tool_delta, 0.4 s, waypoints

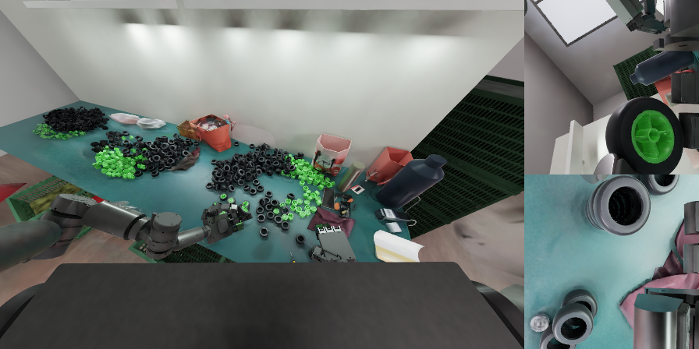R 266 696 191, 0 100 1, -50 1 -87, 60, tips -59 -57 142, -74 -125 141, -51 -145 140, -6 -90 64. L -82 554 291, 73 -63 27, 62 77 12, 37, tips -57 86 125, -64 134 124, -37 150 126, -11 105 32. Base. Camera 829, 0 75 66, 100 0 0

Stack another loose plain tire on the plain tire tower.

R364500476490464473502t500500500i500500500m500500500 L500500500500500500499t500500500i500500500m500500500r500500500 B500500499
